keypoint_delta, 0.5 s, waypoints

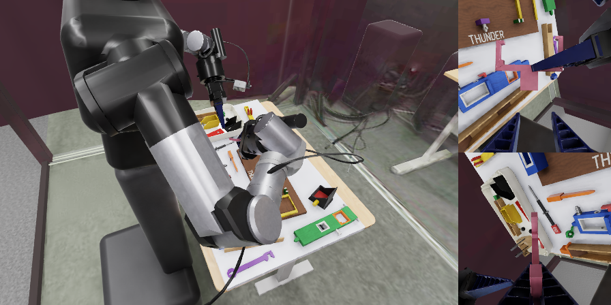R 32 625 653, -26 68 69, -19 66 -73, 8. L -20 591 694, 28 66 -70, 5 -74 -68, 36. Camera 821, 0 72 69, 100 0 0

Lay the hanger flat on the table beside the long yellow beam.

R490499494492502496493491508 L500500500500503503500497497
